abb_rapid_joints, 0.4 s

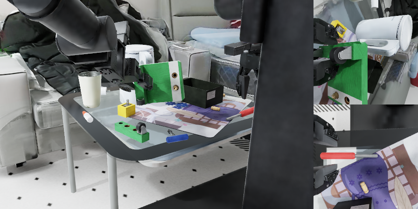R joints 11 -57 57 -141 56 70 67, 136 -233 64, 0 0 -100, 100 0 0, 43. L joints 28 62 -23 -124 39 10 -4, 282 132 124, 51 -64 -57, -70 -69 16, 30. Camera -527 573 387, 80 -50 -33, -53 -85 0
T_ROB_R: MoveAbsJ [11.0,-57.0,57.1,-140.6,56.4,70.0,66.8], vmax, fine, tool0;
T_ROB_R: g_MoveTo 43.2;
T_ROB_L: MoveAbsJ [27.7,62.1,-22.6,-124.4,39.3,10.1,-4.4], vmax, fine, tool0;
T_ROB_L: g_MoveTo 29.9;

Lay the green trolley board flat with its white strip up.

T_ROB_R: g_MoveTo 44.7;
T_ROB_L: MoveAbsJ [36.3,75.0,-7.2,-130.2,63.8,18.1,-2.3], vmax, fine, tool0;
T_ROB_L: g_MoveTo 0.0;
